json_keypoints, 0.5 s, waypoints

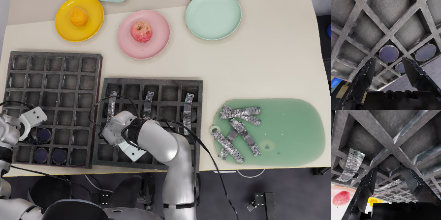R 265 55 42, 14 12 -98, -65 76 0, 56. L 256 351 54, -1 0 -100, -74 -68 1, 57. Camera 147 -203 867, 22 16 -96, 2 -99 -16
{"right": {"points": [248.4, 41.0, 160.2, 290.1, 26.1, 42.4, 240.6, 83.6, 42.0]}, "left": {"points": [257.2, 351.0, 174.4, 228.0, 324.7, 54.6, 284.9, 376.9, 54.1]}}

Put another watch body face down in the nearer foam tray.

{"right": {"points": [245.3, 24.1, 185.3, 285.8, 9.5, 67.1, 235.9, 66.3, 67.1]}, "left": {"points": [257.8, 351.5, 174.1, 227.4, 324.7, 54.5, 285.3, 377.5, 53.6]}}
